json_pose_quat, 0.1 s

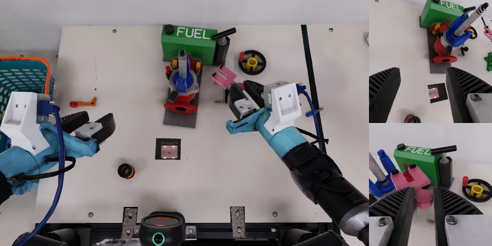R 347 -141 171, 84 39 -39, 35 -92 -16, 21. L 258 165 223, 66 -41 -63, -20 -90 37, 57. Camera 106 -15 709, 28 1 -96, 0 -100 -1
{"right": {"position": [0.347, -0.141, 0.171], "rotation": [0.164, -0.825, -0.109, -0.530], "gripper": 0.021}, "left": {"position": [0.258, 0.165, 0.223], "rotation": [0.217, 0.903, -0.025, 0.369], "gripper": 0.057}}

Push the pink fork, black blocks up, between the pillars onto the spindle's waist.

{"right": {"position": [0.379, -0.127, 0.200], "rotation": [0.170, -0.770, -0.209, -0.579], "gripper": 0.000}, "left": {"position": [0.256, 0.173, 0.222], "rotation": [0.261, 0.909, 0.053, 0.319], "gripper": 0.058}}
